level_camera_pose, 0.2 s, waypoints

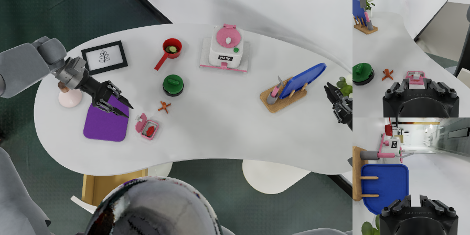R 463 970 508, -49 -1 87, 0 -100 -1, 19. L -153 1048 462, 73 61 -31, -37 -3 -93, 33. Camera 1143, 0 92 39, 100 0 0
R616743377451499587500400499019 L462762365573561469463497407033

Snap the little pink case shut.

R616743377451499587500400499020 L463763365574557466459499409034
